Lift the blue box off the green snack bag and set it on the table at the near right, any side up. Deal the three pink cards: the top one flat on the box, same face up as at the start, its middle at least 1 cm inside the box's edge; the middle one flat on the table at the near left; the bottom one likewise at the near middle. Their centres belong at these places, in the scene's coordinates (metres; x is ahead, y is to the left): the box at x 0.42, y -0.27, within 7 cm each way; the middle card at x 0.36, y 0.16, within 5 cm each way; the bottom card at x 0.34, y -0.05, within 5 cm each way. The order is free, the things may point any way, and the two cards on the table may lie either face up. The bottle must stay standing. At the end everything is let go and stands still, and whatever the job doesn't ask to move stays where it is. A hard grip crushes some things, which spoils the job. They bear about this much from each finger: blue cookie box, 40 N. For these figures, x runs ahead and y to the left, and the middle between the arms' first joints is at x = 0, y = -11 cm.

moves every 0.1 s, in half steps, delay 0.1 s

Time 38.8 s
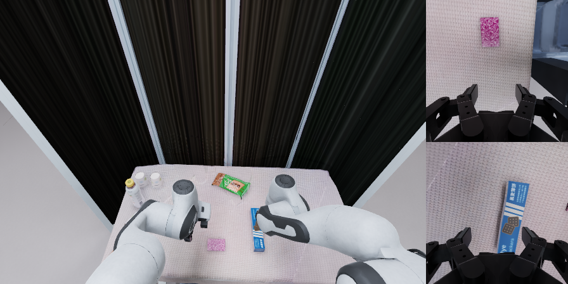C546 R562754364501600502401501485076e584623271 L473743347498600498497498400056e449623246

R582470438496466500500e569514403 L575568515502496496495
R567476448497474502500e555514418 L561554511
R569474447498474501505 L563558510501496497492
R571472443499470498505 L568560514501496497492
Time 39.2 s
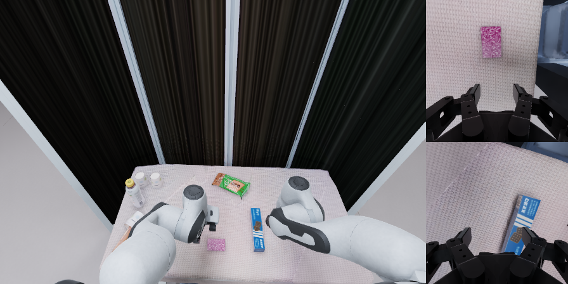C546 R571750359499600501404500473076e592624261 L481751348498600499497499400050e451622255

R579470437498466497500 L579566517502494496493
R562476447497474499500 L566552515
R564474447498474501500 L563560517501496497492
R570474444498472501500 L559568519501498497492
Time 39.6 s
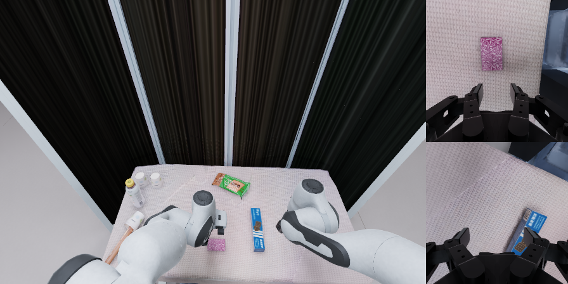C546 R580746354500600501408500460081e597627251 L489759348499600500498500400041e454622265

R583472439497466499500 L562580520501498497495
R591470433499464498500 L556584519
R592468432500464500500 L549584518
R590470431500464500500 L542582518
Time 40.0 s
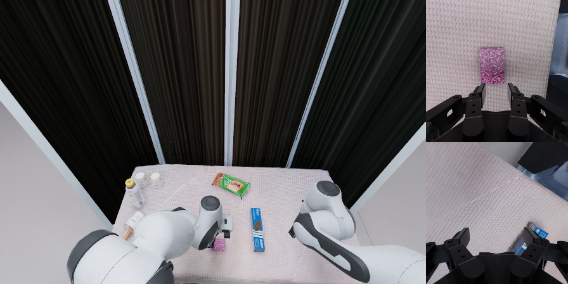C546 R593741348501600500417501445081e602632238 L496770348499600500498500400034e457624279

R586470433498464501500 L533580518
R586472433498464501500 L529578518
R581474436498466501500 L522574518
R564482450499474498500 L519558517
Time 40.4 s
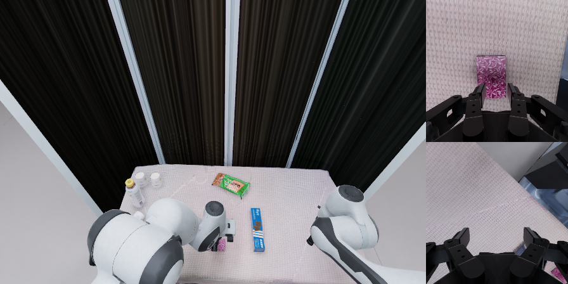C546 R604736340499600501427500432081e604638226 L498780349499600499498499400034e459627292

R558484456499478498500 L518544515
R552488461498480497500 L516530516
R552490461496482498500 L515522514
R548492463496484498500 L513516515
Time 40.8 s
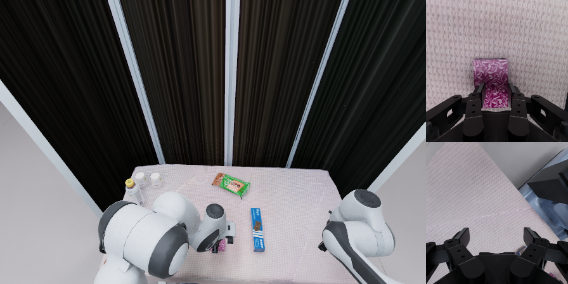C546 R609734337499600502433501425081e604643219 L499785349499600498498498400034e460630298

R546494467496486498500 L512514514
R541496470496488498500 L512512514
R538498469495490496500 L512512514
R536500470495492496500 L512512514
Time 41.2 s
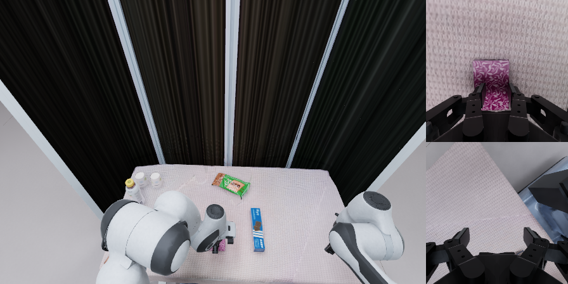C546 R613732335499600503438501421081e604645216 L499786349499600498498498400034e461631299

R536500470494492497500 L511512512
R537500472495492498500 L511512512
R532502475495494498500 L510512510
R528504477496496498500 L510512510
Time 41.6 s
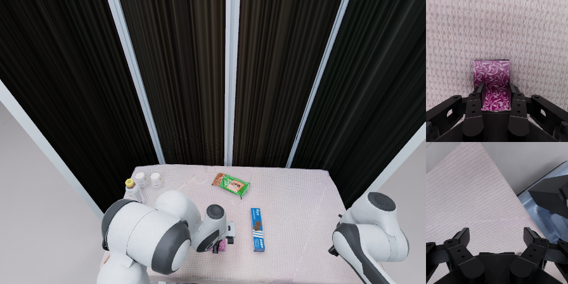C546 R616731333499600502441501419081e604646214 L499787349499600499498499400034e461631300

R522506478495498496500 L510512510
R520506479495498496500 L510512510
R519506477494498497500 L509512508
R519508477494498497500 L506512503
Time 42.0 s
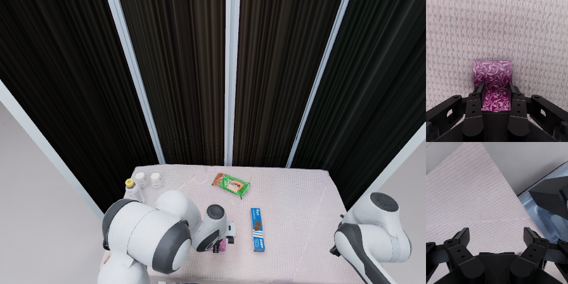C546 R617731333499600502442501419081e605647214 L500787350500600500499500400034e461631300

R516506484 L505512502
R510504490 L504512500
R506500494 L504512500
L503512498
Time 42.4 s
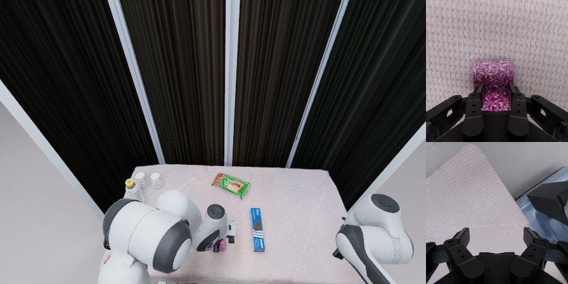C546 R619732331500600500442500419081e605648213 L500787351500600500499500400034e461631301

L503512498
L502512499
L502512499
L502512499
L481506495
L459502489
L440502488
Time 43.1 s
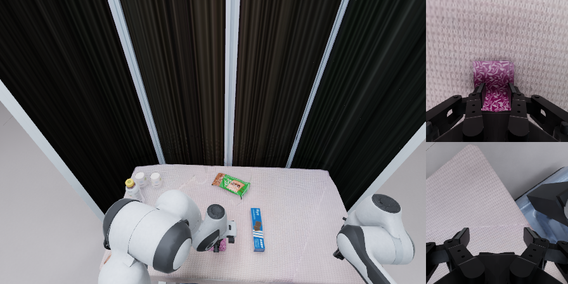C546 R619731330500600500442500418081e605648213 L500787351500600500499500400034e461631301

L423502486
L434502485
L451502482
L469488481
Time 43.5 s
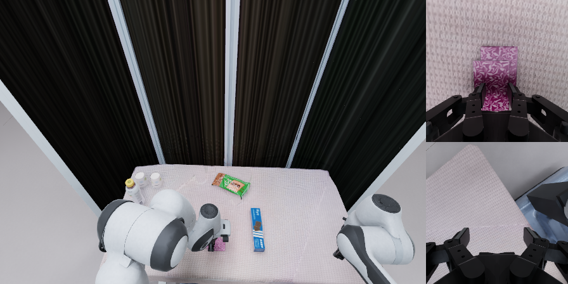C546 R619731330500600500442500418081e605648213 L493787352500600501501501400034e459631300

L480474481
L478468482
L475466484
L457470485499502503540
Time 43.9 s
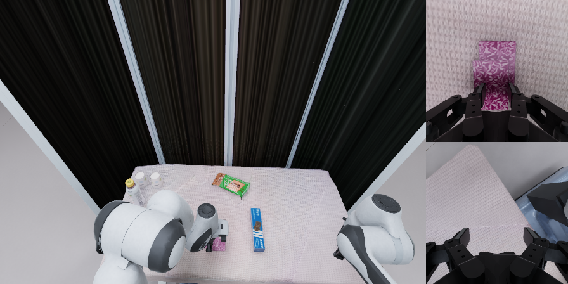C546 R619731330500600500442500418081e605648213 L492786351501600500500500400034e458630299

L445478488499502503540
L445482488499502503540
L456494495499502503536
L470500501500504500526
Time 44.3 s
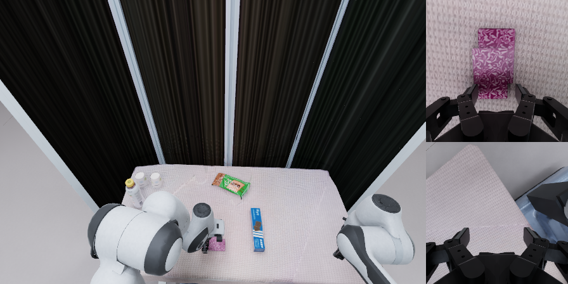C546 R619731330500600500442500418081e605648213 L486785351500600500501500400061e456629297

L480504505500504500517
L485508506500504500508
L489510509
L492514509
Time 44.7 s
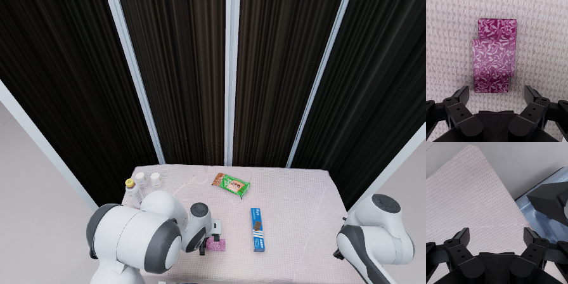C546 R619731330500600500442500418081e605648213 L484786351500600499501499400083e455629298

L496516509
L499518507
L503514505
L504508507
